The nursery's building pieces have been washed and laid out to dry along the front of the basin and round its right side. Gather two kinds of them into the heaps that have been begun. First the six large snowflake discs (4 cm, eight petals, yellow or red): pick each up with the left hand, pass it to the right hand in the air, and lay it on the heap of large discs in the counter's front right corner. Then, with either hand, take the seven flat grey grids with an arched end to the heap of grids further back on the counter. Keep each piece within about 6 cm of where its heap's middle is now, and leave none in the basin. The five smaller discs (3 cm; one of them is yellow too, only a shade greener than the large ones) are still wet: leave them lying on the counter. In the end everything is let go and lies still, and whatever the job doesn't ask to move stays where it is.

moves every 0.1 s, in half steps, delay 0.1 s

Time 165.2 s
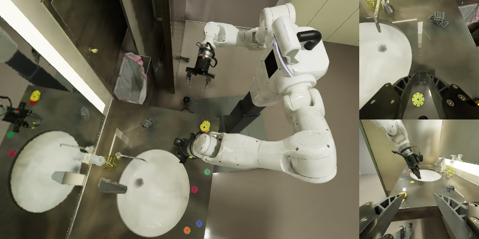C572 R518732362474526407404500527058e608744448 L496757296461591517536498593029e584637269

L444500543500506500500
L442500543500508500500
L442500541500508500500
L442500541500506500500
L442500543500506500500
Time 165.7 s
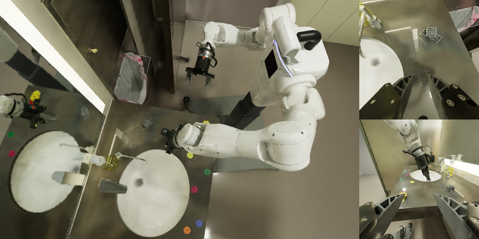C572 R518732362474526407404500527058e608744448 L480757308462591520542498591029e569640278

L442500543500506500500
L442500543498506502500
L442500543498506502500
L446500545500506500500
L466498523
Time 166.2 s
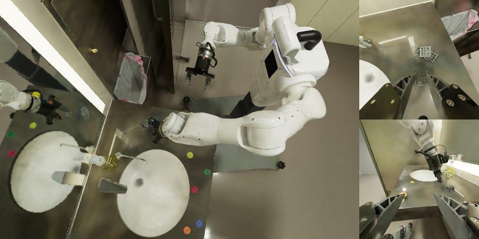C572 R518732362474526407404500527058e608744448 L468757319463591521547499588029e559643286

L468500519500502500500
L468504523500504500500
L467502531
L479500514
L483506513
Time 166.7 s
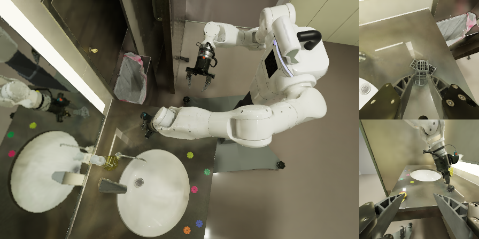C572 R518732362474526407404500527058e608744448 L459757325464590522549498587029e553648293

L485510511500502500500
L487510513
L487508509
L489508509
L491508509
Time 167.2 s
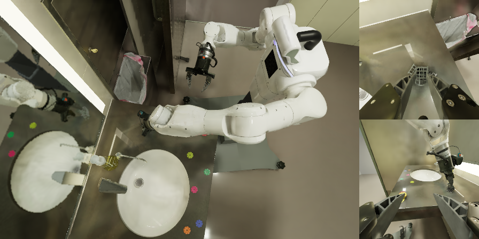C572 R518732362474526407404500527058e608744448 L456759328464590522550498587029e550651296

L491508509500502500500
L491506509
L496504504
hold
hold
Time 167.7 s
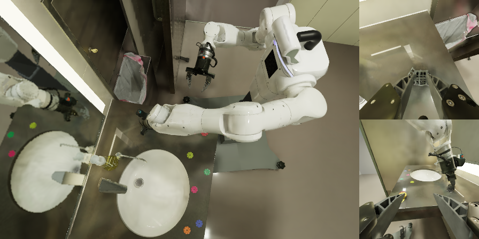C572 R518732362474526407404500527058e608744448 L454760329464590523550498586029e549653297

hold
L500502502500502500514
L500502502500502500512
L498496500500500500508
L498492500
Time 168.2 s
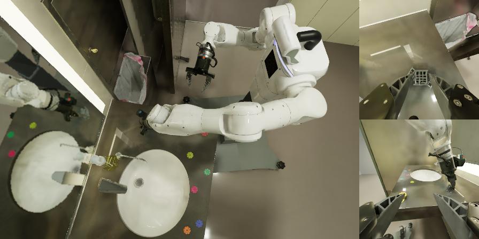C572 R518732362474526407404500527058e608744448 L454760329464591523551498586041e549652297

L500480500500500500530
L502470502500500500529
L510460503500500500517
L516454503
L524448504
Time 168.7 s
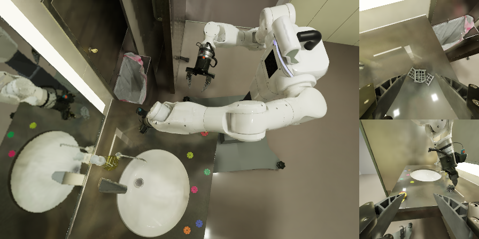C572 R518732362474526407404500527058e608744448 L456753329464591523551498586070e552647296

L532448505
L542452506
L545456508
L549460508
L552462507
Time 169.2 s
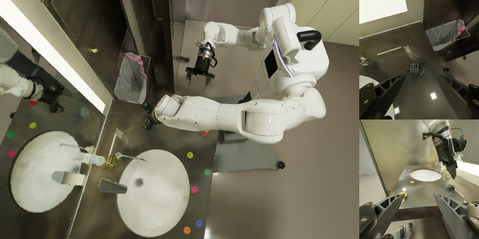C572 R518732362474526407404500527058e608744448 L466740331464590523551499586070e559638293

L534480503
L512496501
hold
hold
hold
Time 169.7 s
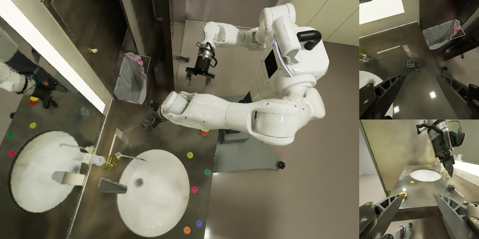C572 R518732362474526407404500527058e608744448 L470738332464591523551498586070e563634291

hold
hold
hold
hold
hold
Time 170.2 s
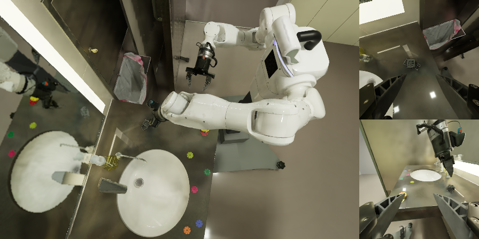C572 R518732362474526407404500527058e608744448 L470738331464591523551498586070e563634291

hold
hold
hold
hold
hold
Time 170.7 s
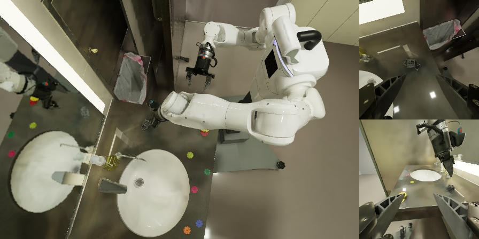C572 R518732362474526407404500527058e608744448 L470738331464591523551498586070e563634291

done
